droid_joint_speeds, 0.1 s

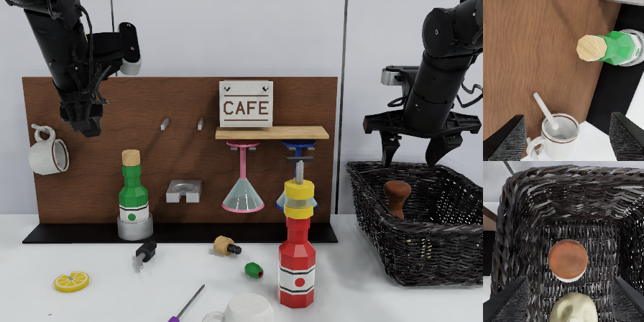R joints 8 123 -104 -7 45 11, 547 -244 145, 50 1 -87, 1 -100 -1, 63. L joints -10 113 -97 11 38 63, 540 238 221, 65 0 -76, -74 -21 -64, 62. Camera -185 29 355, 96 -2 -28, -2 -100 0

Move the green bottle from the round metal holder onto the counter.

[0.01, 0.01, -0.02, -0.09, 0.03, 0.07, 0.36, 0.02, -0.10, 0.50, -0.56, -0.45, -0.42, 0.39]
